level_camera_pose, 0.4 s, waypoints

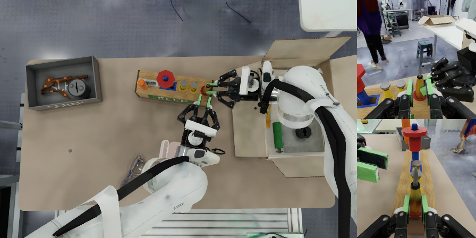R 100 793 197, -95 30 10, 11 1 99, 22. L 73 733 145, 25 18 95, 97 0 -26, 24. Camera 904, -1 99 11, 100 1 0
R525698299405530510511501599022 L518683286525518595597500474024

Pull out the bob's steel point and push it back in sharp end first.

R525698299405530510511501599000 L522685299525518595597501475024
